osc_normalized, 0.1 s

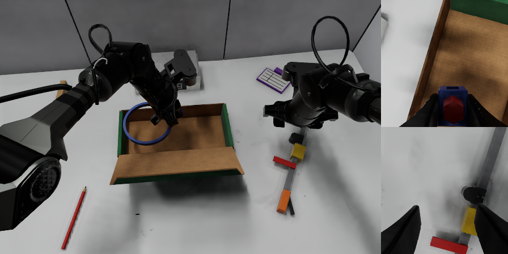R 377 -273 100, 32 -7 -94, -19 -98 1, 49. L 438 -15 94, 12 -34 -93, -96 -27 -3, 24. Camera 12 -8 677, 54 -6 -84, -10 -99 0

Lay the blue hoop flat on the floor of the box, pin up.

[0.000, 0.000, 0.000, 0.000, 0.000, 0.000, 0.01, 0.002, 0.004, 0.000, -0.002, 0.004, 0.010, 0.81]
